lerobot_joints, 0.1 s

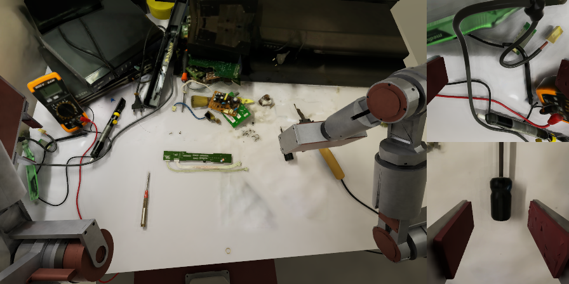R joints 132 -90 -105 -92 12 127 15, 440 -214 68, 10 0 -100, 9 -100 1, 41. L joints -119 -107 84 -103 24 130 -79, 467 430 81, -1 0 -100, 100 3 -1, 84. Camera 259 77 624, 34 -12 -93, -7 -99 10
{"right_j1.pos": 132.4, "right_j2.pos": -90.1, "right_j3.pos": -105.5, "right_j4.pos": -92.1, "right_j5.pos": 11.6, "right_j6.pos": 127.4, "right_j7.pos": 14.6, "right_grip.pos": 49, "left_j1.pos": -119.4, "left_j2.pos": -107.0, "left_j3.pos": 83.5, "left_j4.pos": -102.9, "left_j5.pos": 23.6, "left_j6.pos": 129.9, "left_j7.pos": -79.0, "left_grip.pos": 100}

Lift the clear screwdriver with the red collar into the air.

{"right_j1.pos": 133.6, "right_j2.pos": -90.8, "right_j3.pos": -105.2, "right_j4.pos": -92.8, "right_j5.pos": 11.7, "right_j6.pos": 129.1, "right_j7.pos": 14.9, "right_grip.pos": 50, "left_j1.pos": -119.4, "left_j2.pos": -107.0, "left_j3.pos": 83.5, "left_j4.pos": -102.9, "left_j5.pos": 23.6, "left_j6.pos": 129.9, "left_j7.pos": -79.0, "left_grip.pos": 100}
